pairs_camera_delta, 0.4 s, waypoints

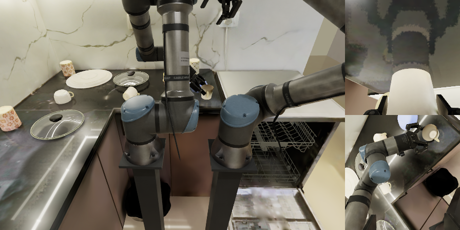R 137 -362 728, -38 50 78, 59 78 -22, 88. L 190 -135 1127, 71 70 9, 41 -52 75, 66. Camera 579, -3 -82 -57

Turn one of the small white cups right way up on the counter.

L: position x=+0 y=+1 z=+0 rotation rx=+0.1 ry=-0.1 rz=+0.0 grip=+22
